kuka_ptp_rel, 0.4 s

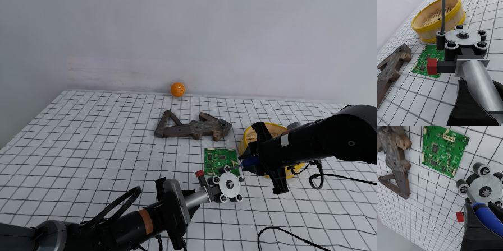R joints 31 74 -58 2 46 108, 266 -122 172, 34 32 -88, -89 -19 -41, 20. L joints -56 90 -19 -6 -43 32, 210 5 90, 55 -73 -41, -82 -36 -45, 29. Camera 23 30 512, 74 -2 -68, 1 -100 4

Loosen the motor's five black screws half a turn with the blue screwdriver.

R: PTP_REL {A1 -0.05, A2 0.53, A3 0.16, A4 0.07, A5 -0.65, A6 -0.12}
R: GRIP(0.0)
L: PTP_REL {A1 0.12, A2 0.00, A3 -0.09, A4 0.27, A5 0.04, A6 -0.13}
L: GRIP(0.0)
